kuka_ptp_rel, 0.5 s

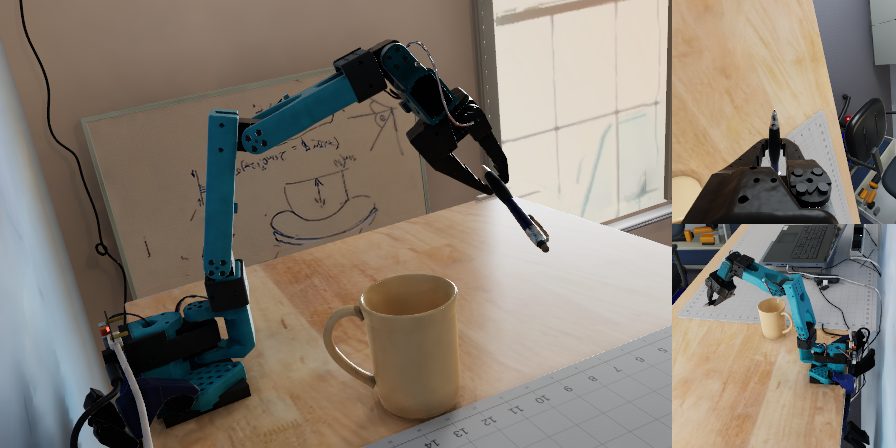R joints 17 14 -32 74 -6, 291 -89 153, 54 -16 -82, 74 -38 56, 11. Camera -76 -541 315, 37 87 -32, 89 -43 -15

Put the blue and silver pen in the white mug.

PTP_REL {A1 5.56, A2 -9.13, A3 3.61, A4 1.30, A5 -14.88}
GRIP(0.0)
